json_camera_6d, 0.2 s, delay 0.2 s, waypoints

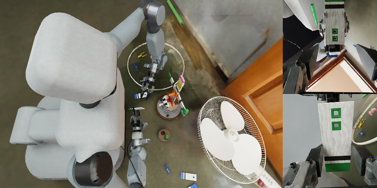R -40 106 1122, -8 -94 34, 62 22 76, 41. L 17 31 1098, -34 94 2, 62 22 75, 58. Camera 1290, 0 -38 -93
{"right": {"position": [-0.040, 0.106, 1.122], "rotation": [0.784, -0.266, -0.562, 0.617, 0.221, 0.756], "gripper": 0.041}, "left": {"position": [0.017, 0.031, 1.098], "rotation": [-0.704, -0.268, 0.658, 0.622, 0.215, 0.753], "gripper": 0.058}}

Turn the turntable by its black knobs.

{"right": {"position": [-0.045, 0.112, 1.121], "rotation": [0.755, -0.309, -0.579, 0.646, 0.196, 0.738], "gripper": 0.000}, "left": {"position": [0.017, 0.029, 1.098], "rotation": [-0.695, -0.277, 0.663, 0.626, 0.219, 0.748], "gripper": 0.059}}
